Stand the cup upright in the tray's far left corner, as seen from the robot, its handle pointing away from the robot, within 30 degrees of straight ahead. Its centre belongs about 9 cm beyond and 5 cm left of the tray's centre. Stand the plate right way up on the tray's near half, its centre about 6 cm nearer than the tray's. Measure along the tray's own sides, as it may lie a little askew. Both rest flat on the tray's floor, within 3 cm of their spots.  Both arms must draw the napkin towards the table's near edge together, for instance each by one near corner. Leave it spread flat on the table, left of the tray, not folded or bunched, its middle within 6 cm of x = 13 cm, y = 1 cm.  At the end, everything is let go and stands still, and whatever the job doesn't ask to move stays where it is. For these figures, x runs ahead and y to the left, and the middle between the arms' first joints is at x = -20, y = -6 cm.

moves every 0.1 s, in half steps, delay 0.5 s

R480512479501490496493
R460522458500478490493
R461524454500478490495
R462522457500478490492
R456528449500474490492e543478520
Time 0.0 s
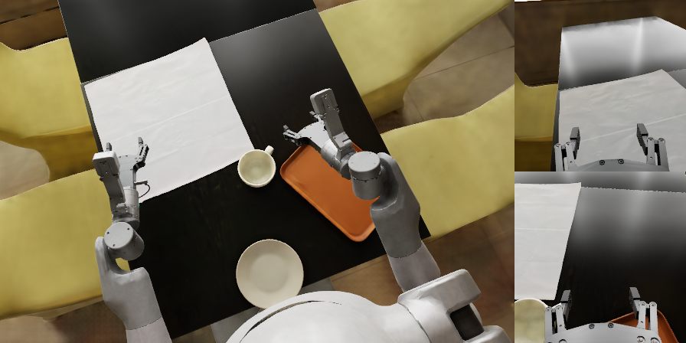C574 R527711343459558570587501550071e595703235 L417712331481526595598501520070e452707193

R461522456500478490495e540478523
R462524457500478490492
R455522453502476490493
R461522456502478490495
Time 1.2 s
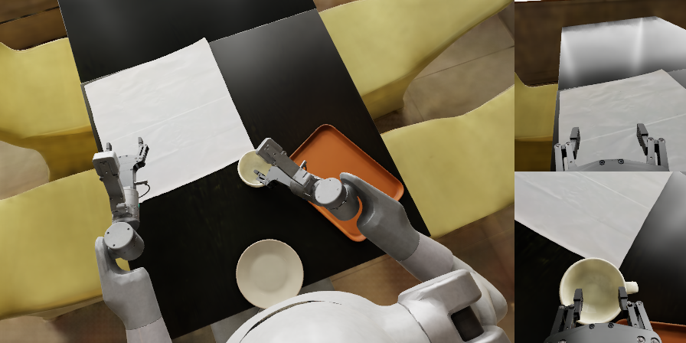C574 R505723319444567549556487582044e608696244 L417712331481526595598501520070e452707193

R489508487501494496500e505490524
R492508490501494496500e507488524
R492506492501494496500
R490506492500494498500
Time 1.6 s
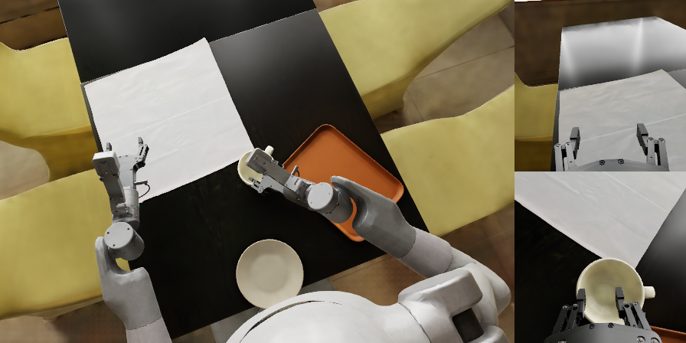C574 R500726314443569544548485586036e609694249 L417712331481526595598501520070e452707193

R490506490500494498500
R493504494
hold
Re504494509
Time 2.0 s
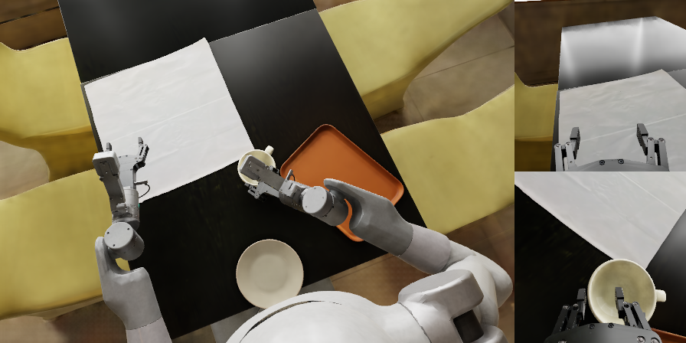C574 R497728311442570542543483588036e609693253 L417712331481526595598501520070e452707193

Re504494509
hold
hold
hold
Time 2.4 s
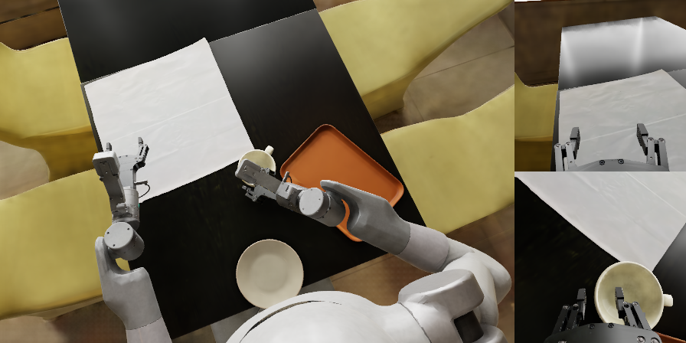C574 R496729310442571540541483590036e608693254 L417712331481526595598501520070e452707193

hold
hold
hold
hold
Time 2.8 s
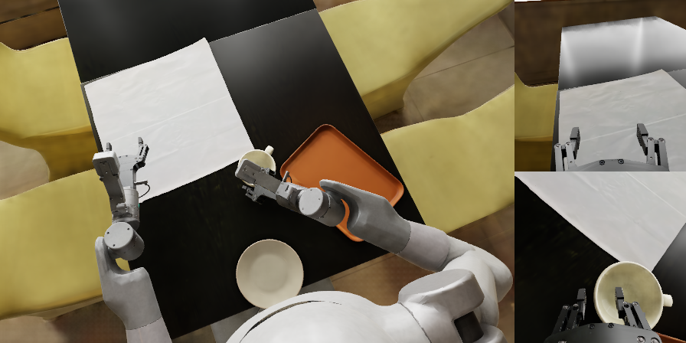C574 R496729310442571540541482590036e609693255 L417712331481526595598501520070e452707193

R495522503
R489542506
R487546503
R485538501
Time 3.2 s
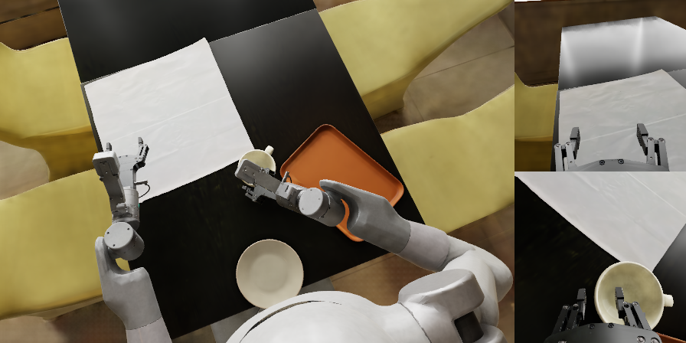C574 R496729310442571540541483590036e609693255 L417712331481526595598501520070e452707193

R489526502
R491516502
R494506501500500500465
R496500499500500500465e500496508
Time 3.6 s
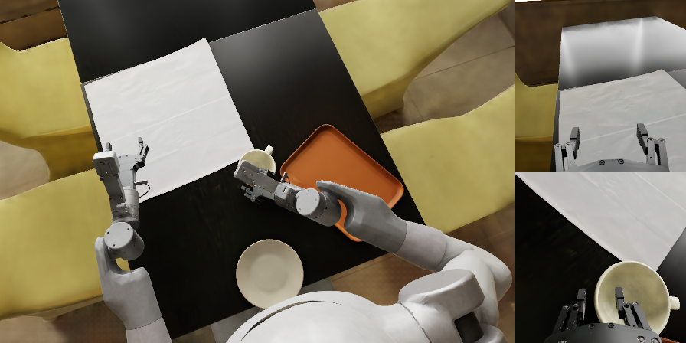C574 R495734311442571540541482590036e608693255 L417712331481526595598501520070e452707193

R498498500500500500477e502496509
R500498500500498500494
R500498500500500500494
R498498500500500500494
